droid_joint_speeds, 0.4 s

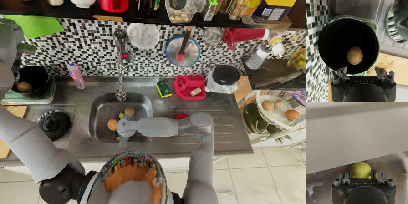R joints 12 89 -79 98 -20 -5 -62, 315 163 20, 8 21 -97, -11 97 20, 49. L joints 105 45 -16 -55 -43 1 75, 404 738 296, -16 30 -94, -89 -45 0, 78. Camera -2 -3 1113, 50 2 -87, 23 -97 11

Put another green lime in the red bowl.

[0.02, -0.01, 0.01, 0.03, 0.01, 0.00, -0.01, 0.92, 0.00, 0.00, 0.00, 0.00, 0.00, 0.00, 0.00, 0.23]
